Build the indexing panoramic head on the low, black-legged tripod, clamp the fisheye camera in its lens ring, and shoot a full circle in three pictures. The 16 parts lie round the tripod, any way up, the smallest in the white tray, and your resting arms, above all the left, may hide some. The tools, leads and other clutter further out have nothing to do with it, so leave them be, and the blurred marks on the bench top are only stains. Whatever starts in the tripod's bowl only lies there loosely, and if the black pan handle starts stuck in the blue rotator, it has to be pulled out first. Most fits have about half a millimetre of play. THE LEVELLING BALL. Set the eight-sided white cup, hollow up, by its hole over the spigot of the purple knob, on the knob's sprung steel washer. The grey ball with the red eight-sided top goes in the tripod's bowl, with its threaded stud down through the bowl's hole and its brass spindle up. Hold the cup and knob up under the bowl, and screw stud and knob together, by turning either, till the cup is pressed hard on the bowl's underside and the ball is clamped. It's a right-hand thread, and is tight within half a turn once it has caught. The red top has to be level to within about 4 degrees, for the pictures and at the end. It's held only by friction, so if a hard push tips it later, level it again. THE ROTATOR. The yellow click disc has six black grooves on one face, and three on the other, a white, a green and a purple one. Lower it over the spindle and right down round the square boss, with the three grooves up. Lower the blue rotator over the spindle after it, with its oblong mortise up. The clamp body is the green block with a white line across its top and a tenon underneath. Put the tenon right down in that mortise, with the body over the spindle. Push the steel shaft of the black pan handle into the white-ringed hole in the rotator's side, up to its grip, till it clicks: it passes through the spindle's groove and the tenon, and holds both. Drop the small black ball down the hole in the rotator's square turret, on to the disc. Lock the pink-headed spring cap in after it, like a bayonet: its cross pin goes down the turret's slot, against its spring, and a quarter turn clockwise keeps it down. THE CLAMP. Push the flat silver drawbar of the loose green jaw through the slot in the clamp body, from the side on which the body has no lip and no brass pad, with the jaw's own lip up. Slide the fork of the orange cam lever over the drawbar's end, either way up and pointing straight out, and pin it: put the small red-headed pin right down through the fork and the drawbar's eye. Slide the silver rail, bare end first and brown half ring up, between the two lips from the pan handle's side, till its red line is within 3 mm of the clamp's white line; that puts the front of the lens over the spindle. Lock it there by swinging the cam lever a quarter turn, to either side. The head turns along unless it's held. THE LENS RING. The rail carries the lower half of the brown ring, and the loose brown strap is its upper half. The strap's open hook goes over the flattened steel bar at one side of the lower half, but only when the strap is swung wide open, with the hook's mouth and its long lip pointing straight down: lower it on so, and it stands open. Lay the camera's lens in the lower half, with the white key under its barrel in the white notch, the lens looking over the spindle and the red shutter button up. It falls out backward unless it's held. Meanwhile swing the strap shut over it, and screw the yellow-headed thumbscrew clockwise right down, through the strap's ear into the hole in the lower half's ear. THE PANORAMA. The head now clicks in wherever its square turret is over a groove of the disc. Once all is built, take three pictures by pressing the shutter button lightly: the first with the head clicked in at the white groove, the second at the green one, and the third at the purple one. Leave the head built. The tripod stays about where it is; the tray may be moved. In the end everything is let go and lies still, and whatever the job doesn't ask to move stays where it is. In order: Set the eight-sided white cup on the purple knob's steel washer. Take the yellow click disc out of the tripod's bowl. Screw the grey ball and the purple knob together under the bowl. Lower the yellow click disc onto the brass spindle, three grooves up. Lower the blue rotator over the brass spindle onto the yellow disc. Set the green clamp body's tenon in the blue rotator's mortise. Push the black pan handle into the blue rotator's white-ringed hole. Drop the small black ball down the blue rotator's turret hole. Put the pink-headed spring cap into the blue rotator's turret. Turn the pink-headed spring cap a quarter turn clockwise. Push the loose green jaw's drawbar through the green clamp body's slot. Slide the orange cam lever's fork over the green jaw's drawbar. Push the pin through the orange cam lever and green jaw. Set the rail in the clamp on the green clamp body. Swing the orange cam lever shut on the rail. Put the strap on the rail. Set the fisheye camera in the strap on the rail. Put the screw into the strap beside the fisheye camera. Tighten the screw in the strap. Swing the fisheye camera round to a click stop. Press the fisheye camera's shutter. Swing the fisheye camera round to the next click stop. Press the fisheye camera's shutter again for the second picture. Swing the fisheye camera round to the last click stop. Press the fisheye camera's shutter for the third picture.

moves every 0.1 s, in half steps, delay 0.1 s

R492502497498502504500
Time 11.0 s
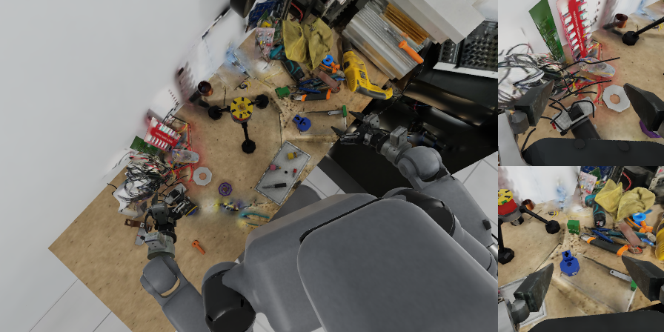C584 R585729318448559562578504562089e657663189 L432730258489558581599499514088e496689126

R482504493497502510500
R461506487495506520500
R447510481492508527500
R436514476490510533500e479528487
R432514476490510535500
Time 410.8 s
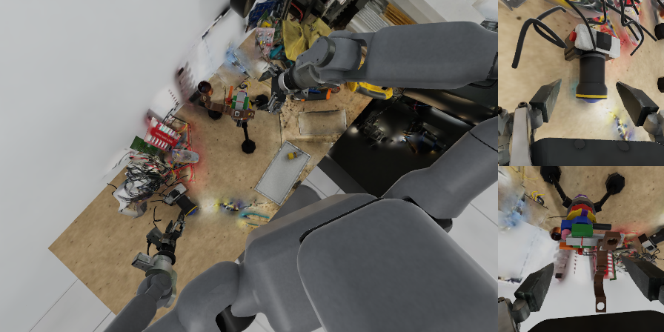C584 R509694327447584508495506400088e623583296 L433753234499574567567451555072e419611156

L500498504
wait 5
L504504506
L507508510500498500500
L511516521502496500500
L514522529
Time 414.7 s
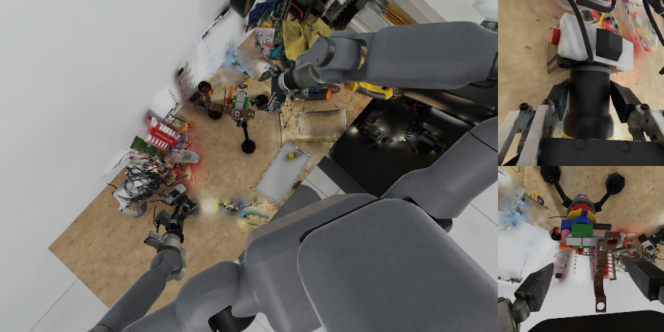C584 R509694327447584508495506400088e623583296 L435766248497573568566451557050e412632161

L502502496
L502502496
L502502496
L502502496
L502502496
L502502496
L502502496
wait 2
L502500498
L502498498
L504494496
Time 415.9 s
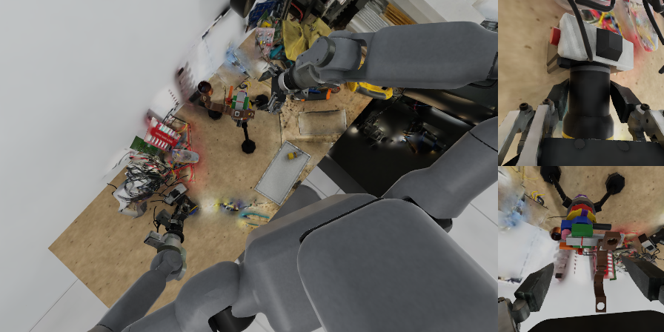C584 R509694327447584508495506400088e623583296 L435766248497574567566451557050e412631161

L506492496
L513494489
L523494484
L529494480
L531492480
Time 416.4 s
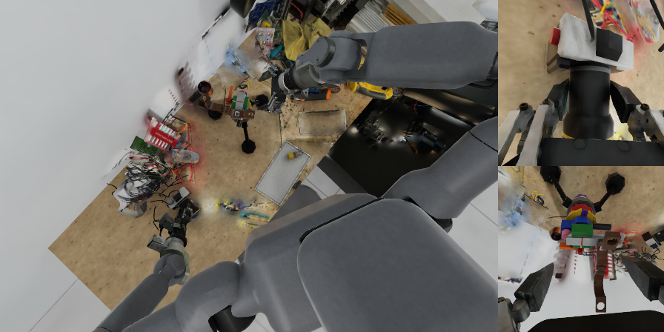C584 R509694327447584508495506400088e623583296 L438766244497575566566452558050e412630160

L529492482
L525492486
L519492491
L516492495
L510492499
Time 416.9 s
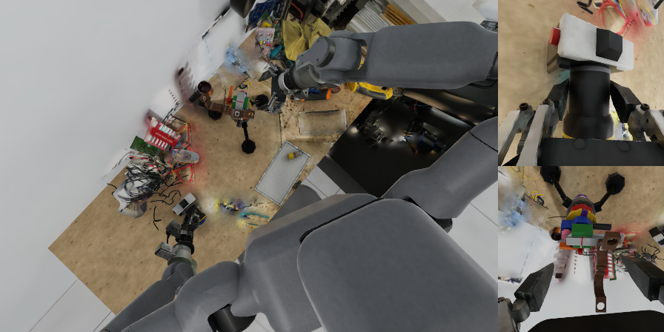C584 R509694327447584508495506400088e623583296 L445766237497575566566452558050e412630161

L508492501
L508492503
L508492501
L508492501
L508492501
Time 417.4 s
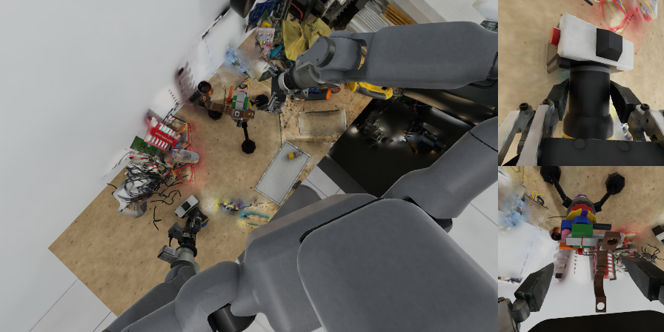C584 R509694327447584508495506400088e623583296 L447766236497575566566452558050e412630161

L506492506
L503494508
L501492510
L501492512
L499492512
L499494512
L499494512
L499494510
L497492510
L497492510
L499494510
L499494512
L499494512
L499494510
L499494510
L497492512
L497492512
L499494510
L499494510
L497492512
L497492512
L499494510
L499494510
L499492512
L497492512
L499494512
L501484510
L503476508
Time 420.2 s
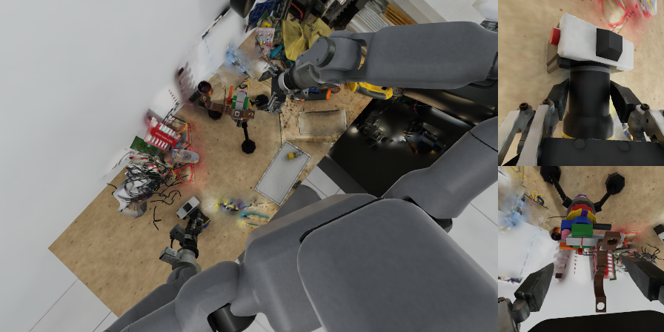C584 R509694327447584508495506400088e623583296 L448766234497575566566452558050e412629161

L511456515510502497490
L522440525514504495490
R502498498498500502500 L527434538518506493490
R504496496496502504500 L531436550519508491490
R504498496494502506500 L528442552520508493490
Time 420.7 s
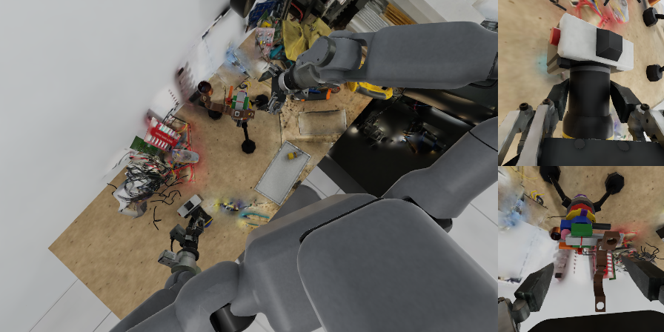C584 R509693327446584508495506400088e624583296 L453755238502570571565445552050e414623159

R505496492489502511488 L526442558522508493490
R509496489485502513488 L528440560523508490490e509498483
R513496491485504513491 L528438562525510490490e509500481
R513494491483504515500 L528438558523510490490
R513494489481504515500 L528438556523508490490
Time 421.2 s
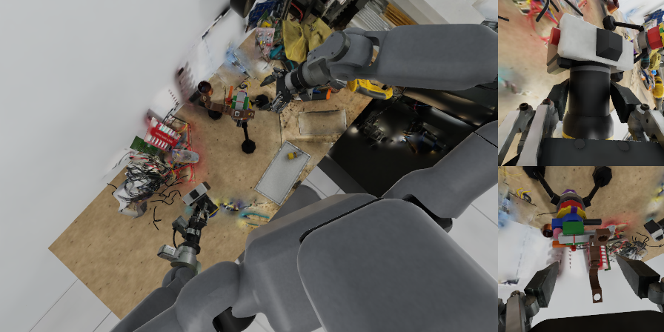C584 R511692324438578500493494400077e632588295 L461743249514557581563432537050e415622157

R513494491481506515500 L528438558524508492490
R513494489481506517500 L530436562524510492490
R513494489481504517500 L530434562525510490490
R513496489481504517500 L530434560525510490490
R513494491481506517500 L530438558523510490490
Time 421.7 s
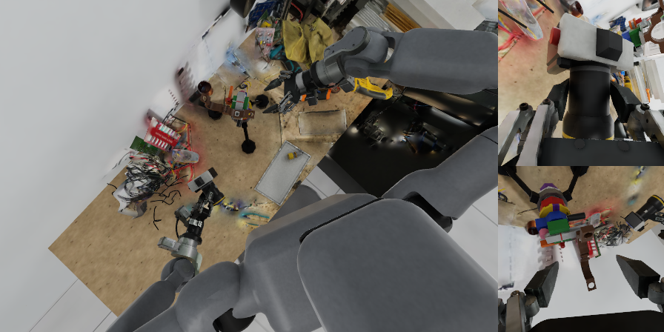C584 R513690320427568490493477403077e642597294 L468730261525541588559422520050e415624157

R513494489481506515500 L528436558523510490490
R513494489481504515500e528528492 L530434558525510490490
R513494489481504517500 L530434556525508490490
R515496489481504517500 L530436556523510490490
R513496489481504515500 L530434556523510490490
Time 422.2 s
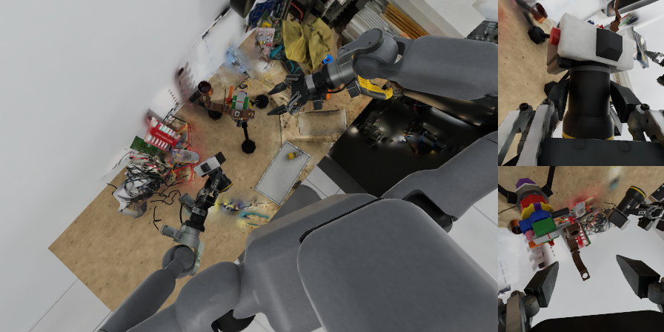C584 R516687317418554482494461408077e649605291 L476717272535523591552415502050e413630159

R513496489481506515500 L528432556525510490490
R513494489481506517500 L530434554525510490490
R513494487479504517500 L528434554526508492490
R513496489479504515500 L530434554525508490490
R513496491481504515500 L530432554525510490490
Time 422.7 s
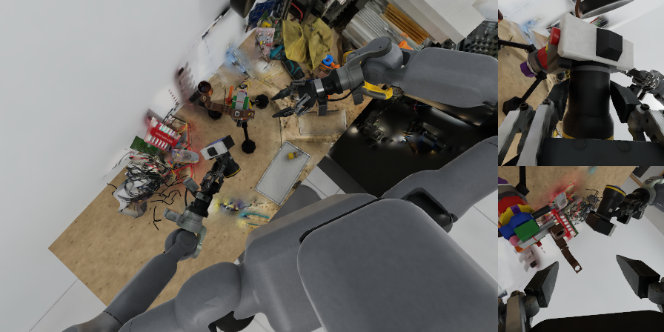C584 R519685314410538477498446416077e655614289 L484704284543504590544412483050e410640164

R513496489481504517500 L528432552523510490490
R513496489481504517500 L526430552523508490490
R515498489479506515500 L528430552525508490490
R515496489481506515500 L530432552525510490490
R515496489481504515500 L527432550525510490490
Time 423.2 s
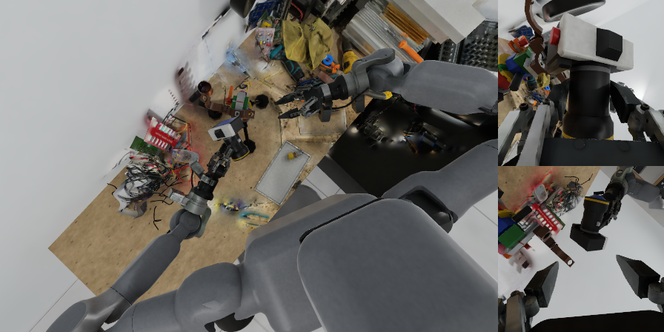C584 R522683310405519475505432427077e659621287 L493690297551483585532413463050e408653174

R513494487481504515500 L527430550525508490490
R513498489481504515500 L527432550525508490490
R510500493487502511500 L514452531518506495490
R506504494490502507500 L510456527516504495490
R502498494491502509500 L512454529516504493490
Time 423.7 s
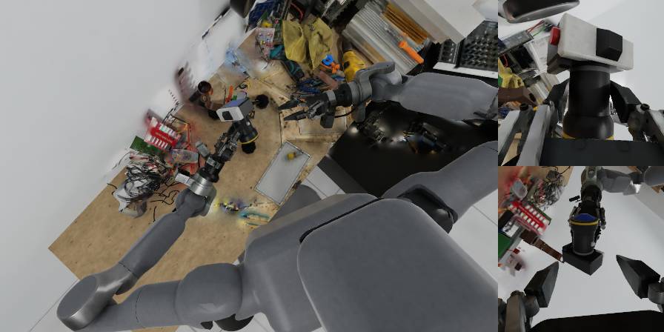C584 R525681308403505476512424436077e660625287 L499680306554469578524417450050e407663185

R499496490489502509500 L518448531518506493490
R499500490490502507500 L512456527514504495490
R499498492494500504500 L505464520512502495490
R493498492 L503468516512502497490
R488496495496500502500 L503470514510502497490
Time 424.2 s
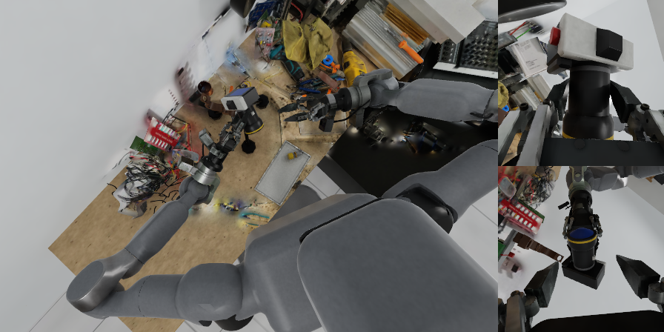C584 R524680307403498477515421441077e659626288 L503674311556461573518420443050e408669191

R487498493 L503470512510500497490
R489500493498500502500 L503470510510500497490
R492500495 L501472508508500497490
R490500495 L498476506506500498490
R488498495 L498480504506500498490
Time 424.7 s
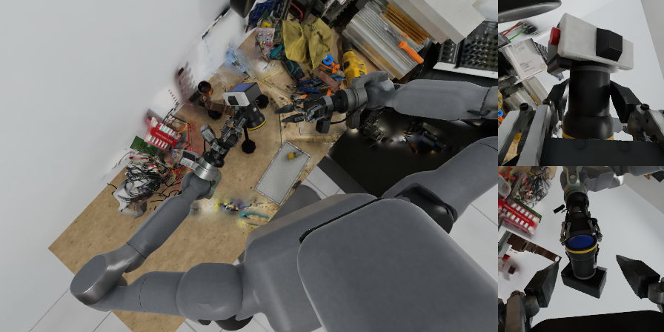C584 R522680306403496478516420442077e658625290 L504672313556458572517421441050e409670194

R488498495 L498480502506500500490
R494500496 L496482502
L496482500
L496482500
L498482500
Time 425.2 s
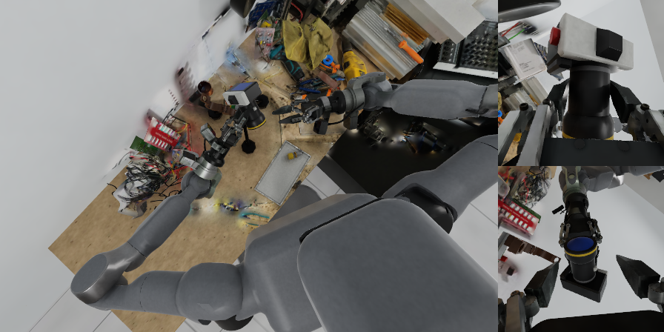C584 R521680305403496477516420442077e656624292 L504672313556458571517421441050e409671194

L498480500
L498480500
L498480500
L498482500
R492502503 L498482500
R484504503 L498486500
R472508500498500500500 L498486500
R462510499 L498486500
R459508493 L498490500
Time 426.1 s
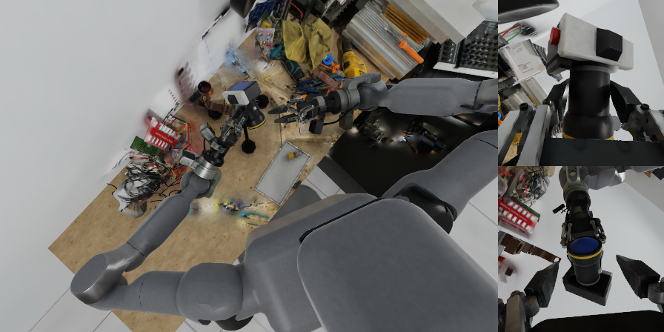C584 R516680306403496478517420442077e653623296 L504671314556457571517422440050e409671194

R463504490 L500494500
R469500490
R483500491
R488500495
R486500497
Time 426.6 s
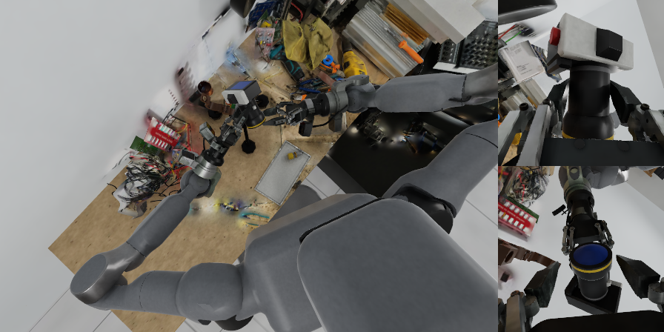C584 R509681304403496478516420443077e646622302 L503670314556456571517423439050e409670194

R484498495
R486498495
R488500495
R492500497
R492500497
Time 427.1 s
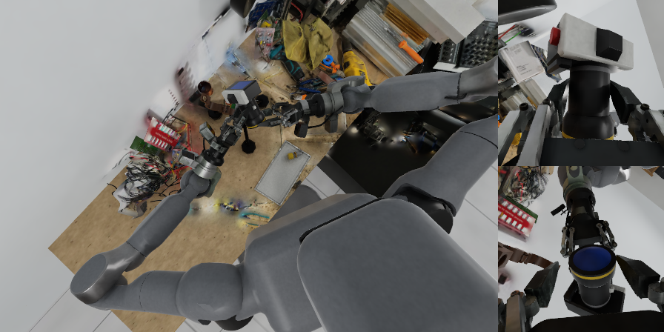C584 R506681303403496478516420443077e644622304 L503670314556456571517423439050e409670194

R490500499
R494500498
hold
hold
hold
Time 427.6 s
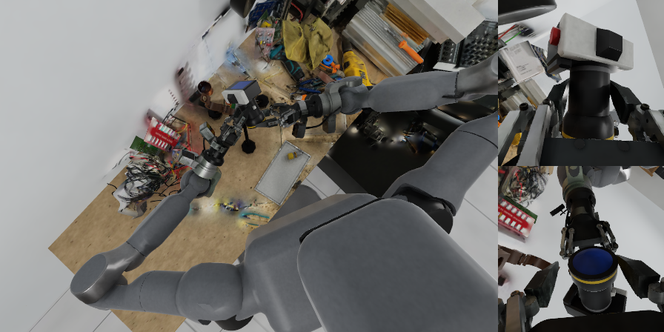C584 R504681303403496478517420443077e643622305 L503670314556456571517423439050e409670194

R500496500502500498500
R500492502
R500486502504500500500
R502488504
R502492502
hold
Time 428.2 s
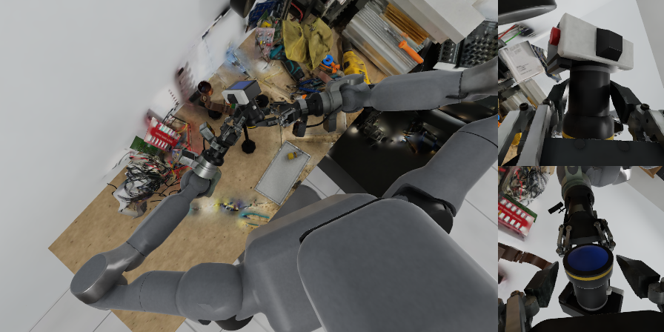C584 R504678303403497478516421441077e644621304 L503670314556456571517423439050e409670194

hold
hold
R500500500502500500460
R500500500502500500460
R500500500500500500460
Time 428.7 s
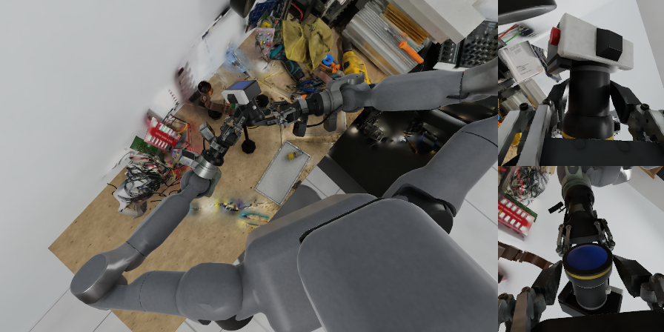C584 R504679303403497477516421441064e644621304 L503670314556456571517423439050e409670194

R500500500500500500460
R500500500500500500460
R500500500500500500460
hold
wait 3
L500502500500500500514
